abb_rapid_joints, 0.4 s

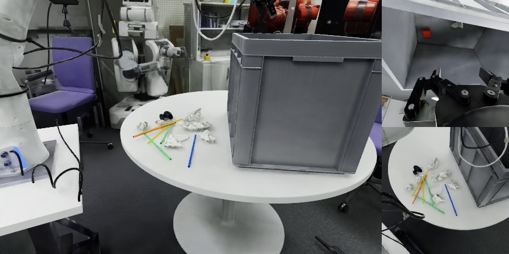R joints -8 30 -4 -63 3 125 10, 822 -151 488, 52 -9 -85, 33 94 10, 86. Camera 223 -810 458, 39 83 -41, 91 -42 0
MoveAbsJ [-7.7,30.0,-4.4,-62.9,2.9,124.7,9.8], vmax, fine, tool0;
g_MoveTo 86.3;

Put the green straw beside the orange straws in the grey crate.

MoveAbsJ [-4.7,13.4,-4.1,-84.4,0.7,128.6,9.1], vmax, fine, tool0;
g_MoveTo 86.4;
